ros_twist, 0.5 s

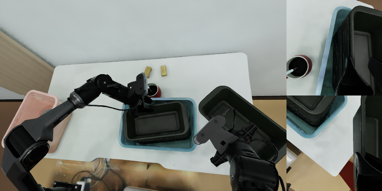R 238 -313 299, 44 3 -90, 67 -68 30, 7. L 355 -58 241, -9 -59 -80, -96 -16 22, 33. Camera 145 -218 880, 35 27 -90, 7 -96 -26

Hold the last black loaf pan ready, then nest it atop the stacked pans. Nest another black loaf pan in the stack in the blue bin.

right_twist: {linear: {x: 0.003, y: 0.110, z: 0.002}, angular: {x: 0.01, y: 0.00, z: 0.45}}
right_gripper: {position: 0.000}
left_twist: {linear: {x: -0.032, y: 0.054, z: 0.068}, angular: {x: -0.01, y: -0.01, z: 0.00}}
left_gripper: {position: 0.037}
